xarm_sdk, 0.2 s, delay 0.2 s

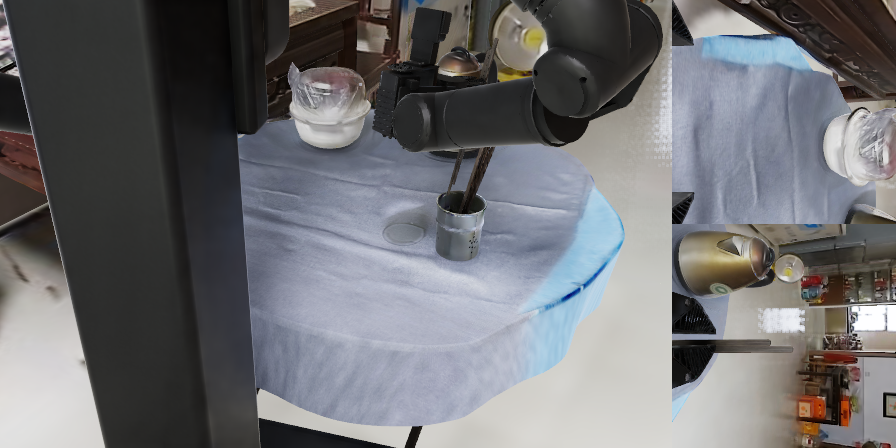R 359 -280 290, 93 -30 -20, -31 -95 1, 10. L 256 231 127, 80 -10 -60, -15 -99 -3, 108. Camera -816 -412 729, 81 26 -52, 31 -95 0
right.set_servo_cartesian([358.5, -279.6, 289.7, 178.3, -78.2, -16.3])
right.set_gripper_position(80)
left.set_servo_cartesian([255.8, 230.7, 127.2, -177.4, -53.3, -10.7])
left.set_gripper_position(850)

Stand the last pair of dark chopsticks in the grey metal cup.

right.set_servo_cartesian([358.5, -292.6, 292.0, 180.5, -80.7, -18.9])
right.set_gripper_position(0)
